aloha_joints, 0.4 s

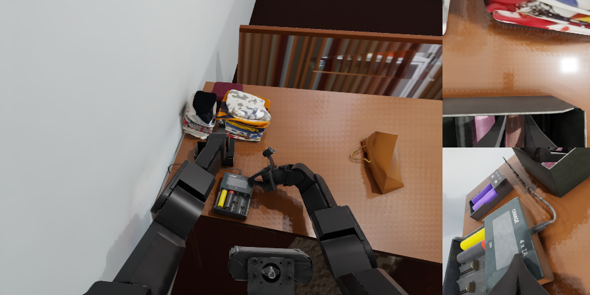R joints -39 6 17 -38 -52 57 56, 530 -27 44, 11 88 -46, 76 -37 -53, 0. L joints 56 4 -32 23 31 12 -49, 671 79 23, 44 -8 -89, -6 -100 6, 17. Camera 0 48 871, 63 4 -77, 5 -100 -1
[0.974, 0.077, -0.567, 0.410, 0.548, 0.217, -0.864, 0.17, -0.683, 0.113, 0.298, -0.655, -0.915, 0.991, 0.982, 0.00]

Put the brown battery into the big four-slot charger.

[0.888, 0.003, -0.577, 0.779, 0.497, 0.326, -0.958, 0.00, -0.669, 0.119, 0.306, -0.621, -0.904, 0.993, 0.982, 0.00]
